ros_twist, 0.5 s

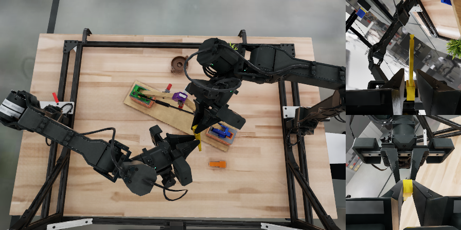R -70 -48 336, -77 51 -39, 63 47 -62, 12. L -99 -41 313, 45 -87 -20, 63 47 -62, 16. Camera -170 12 913, 23 1 -97, 2 -100 0

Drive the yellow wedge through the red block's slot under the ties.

right_twist: {linear: {x: 0.025, y: 0.001, z: -0.002}, angular: {x: -0.15, y: 0.05, z: -0.10}}
right_gripper: {position: 0.000}
left_twist: {linear: {x: -0.028, y: 0.055, z: 0.011}, angular: {x: 0.01, y: 0.00, z: 0.00}}
left_gripper: {position: 0.016}
